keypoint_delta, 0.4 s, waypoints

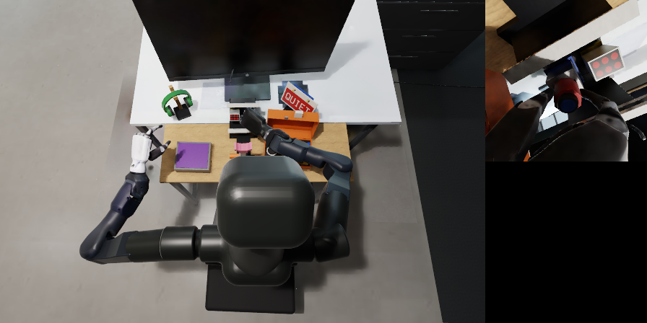R 13 1044 549, -4 68 73, -89 -36 29, 34, tips 16 92 172, 17 142 186, 0 92 117, -19 97 119, -36 103 117. L -304 892 402, 69 28 66, -26 -77 59, 57, tips -5 84 166, -4 156 177, 10 97 113, 24 100 112, 41 104 109. Camera 1138, -1 95 31, 100 1 0

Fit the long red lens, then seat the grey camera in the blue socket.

R500501499470490510530514490t500500500i500499500 L500500500499496503501504496t500501500i500499500l500500500
